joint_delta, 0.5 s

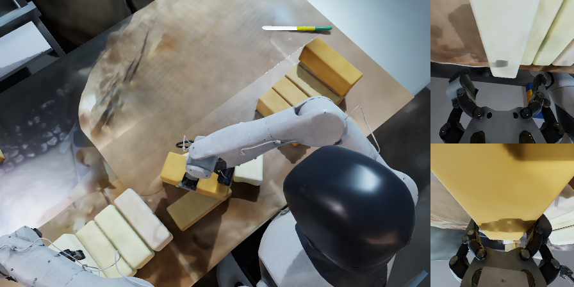R joints 40 -101 -34 -74 -125 -30 -53, 419 113 184, 16 10 -98, -57 82 -1, 106. L joints -48 -51 93 -49 -58 -24 -83, 404 590 239, -19 8 -98, 5 -99 -9, 120. Camera 158 218 1257, 26 -21 -94, -62 -78 0

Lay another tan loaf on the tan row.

R546659467333499486551459 L369446507227534595628501
